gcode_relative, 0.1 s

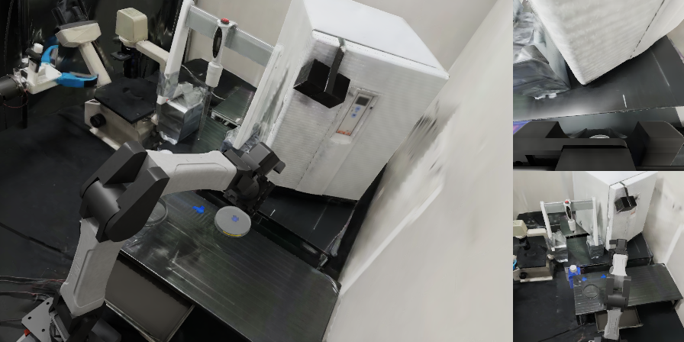R 448 -107 14, 66 -3 -75, -5 -100 -1, 43. Camera -181 -294 699, 73 22 -64, 49 -82 28

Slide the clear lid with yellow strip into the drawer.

G91 G1 X-15.5 Y2.1 Z-1.0 A0.3 B1.8 C0.0 S44.1
